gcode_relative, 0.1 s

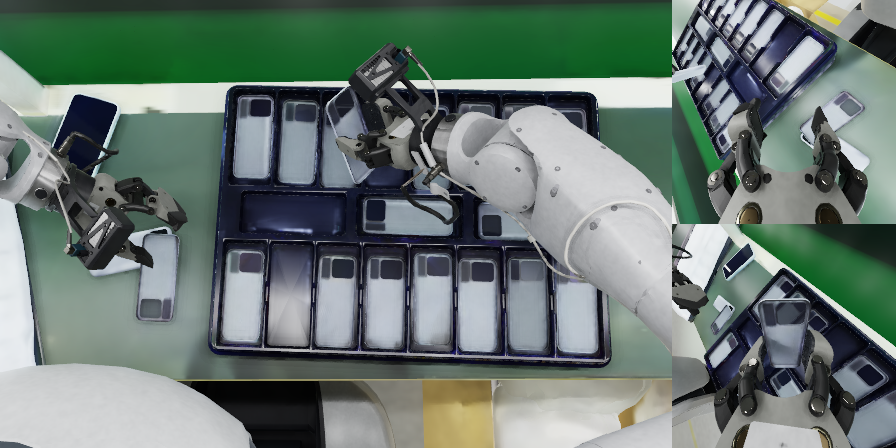R 426 -202 140, 34 72 -60, 71 -62 -34, 53. L 287 53 117, -33 -71 -62, -70 63 -35, 65. Camera 151 -196 900, 19 3 -98, 0 -100 -3

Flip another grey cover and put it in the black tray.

T1 G91 G1 X2.9 Y-5.4 Z-4.0 A-2.2 B2.3 C-2.4 S41.6
T2 G91 G1 X-4.2 Y3.6 Z-2.2 A2.2 B-2.3 C-2.3 S65.5
